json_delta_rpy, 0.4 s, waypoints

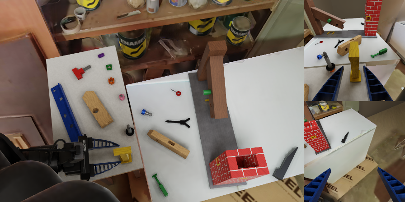R 238 -416 244, 74 30 -60, 37 -93 0, 102. L 186 157 60, 77 -58 -26, -60 -80 0, 44. Camera 152 -21 775, 29 28 -91, 69 -72 0

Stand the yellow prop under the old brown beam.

{"left": {"position": {"x": 18.7, "y": -14.4, "z": -10.6}, "rotation": {"roll": -0.5, "pitch": -0.2, "yaw": 0.1}, "grip": 0.33}}
